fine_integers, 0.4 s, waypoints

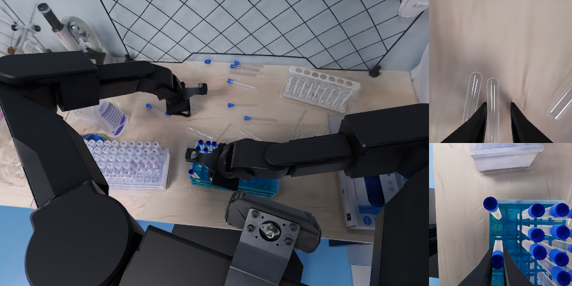R 339 127 103, -5 45 -89, 99 17 3, 11. L 545 296 13, 12 -25 -96, -90 -44 0, 25. Base. Camera 160 35 722, 39 17 -91, 33 -94 -4
33916,12675,10319,-17770,-21155,-4618,1071,54533,29615,1313,25236,-15699,3568,2549,0,0,0

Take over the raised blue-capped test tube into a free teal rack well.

34242,12669,10140,-17882,-21135,-4526,2964,54642,29491,1336,25246,-15686,3582,0,0,0,-7
